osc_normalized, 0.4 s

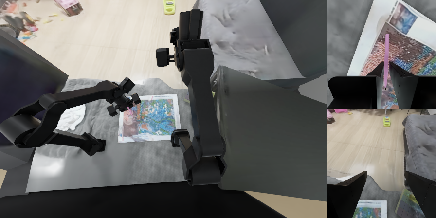R 356 -230 294, 77 0 -64, 2 -100 2, 72. L 216 68 19, -2 1 -100, 45 -89 -2, 8. Camera -2 -145 645, 31 -2 -95, -6 -100 0

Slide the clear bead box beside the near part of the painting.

[0.018, -0.319, -0.296, -0.427, 0.420, 0.129, 1.00, 0.005, 0.007, 0.190, -0.007, -0.003, 0.003, 0.31]
